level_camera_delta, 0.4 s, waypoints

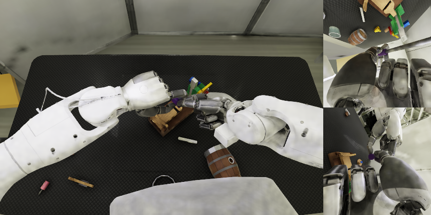R 55 570 279, -97 22 7, -23 -86 -45, 26, tips -40 -80 198, -36 -110 197, -18 -77 99, 1 -78 93, 19 -85 82. L 43 570 285, 57 78 25, 60 -61 52, 16, tips -43 86 193, -43 110 195, -21 74 101, -1 77 95, 18 83 84. Camera 786, 0 91 42, 100 0 0

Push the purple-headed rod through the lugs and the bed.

R533491496500500500508t499503501i499497501 L500500500500500500484t500500500i500500500l500500500
